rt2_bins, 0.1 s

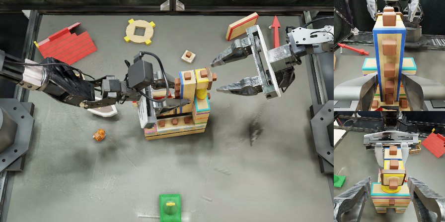R 61 -94 240, -13 86 -49, 99 16 1, 53. L 58 -25 163, 14 -96 -25, -99 -14 0, 31. Camera -267 12 839, 38 0 -92, 1 -100 0

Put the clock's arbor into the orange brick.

0 128 125 129 128 128 128 3 128 128 128 128 128 128 255
